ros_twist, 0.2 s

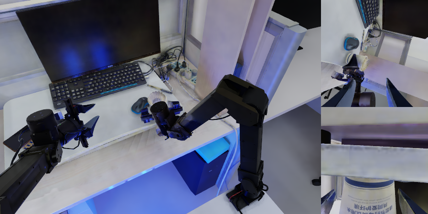R 433 -175 45, 91 -25 -33, 24 97 -7, 87. L 400 78 160, 56 -80 -23, 36 -1 93, 45. Camera -135 106 688, 62 -32 -72, -46 -89 0

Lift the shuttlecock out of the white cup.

right_twist: {linear: {x: -0.002, y: -0.001, z: 0.008}, angular: {x: 0.00, y: -0.01, z: -0.01}}
right_gripper: {position: 0.087}
left_twist: {linear: {x: 0.000, y: 0.000, z: 0.000}, angular: {x: 0.00, y: 0.00, z: 0.00}}
left_gripper: {position: 0.044}
